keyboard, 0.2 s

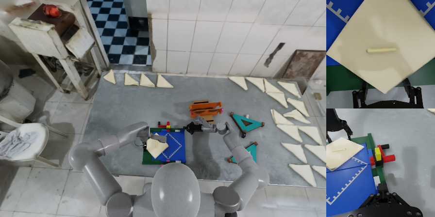R 159 1162 484, -91 38 18, 20 1 98, 0. L -123 1209 376, 0 100 0, -3 0 -100, 71. Camera 1227, 0 87 49, 100 0 0

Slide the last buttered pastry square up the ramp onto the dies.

L> d10 r1 s1
